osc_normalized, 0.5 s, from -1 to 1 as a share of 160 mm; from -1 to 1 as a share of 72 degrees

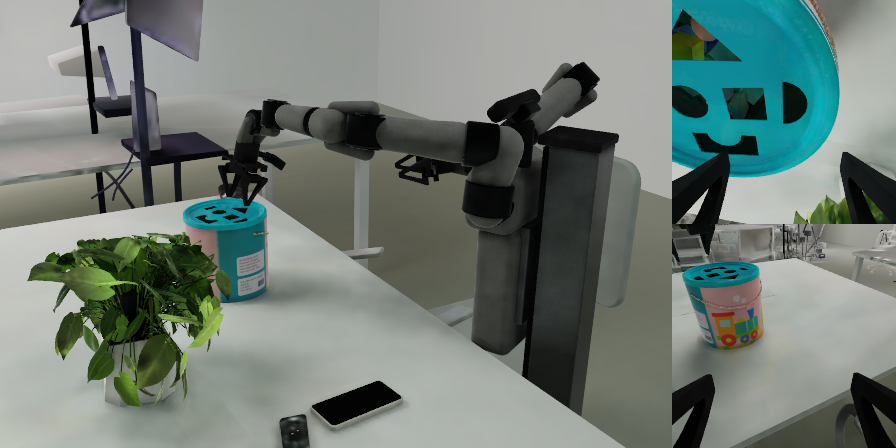R 402 -224 254, 78 61 -15, 62 -79 -1, 89. L 591 203 255, 11 19 -98, -97 22 -7, 69. Camera -660 1527 845, 55 -76 -34, -81 -59 0

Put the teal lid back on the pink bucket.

done
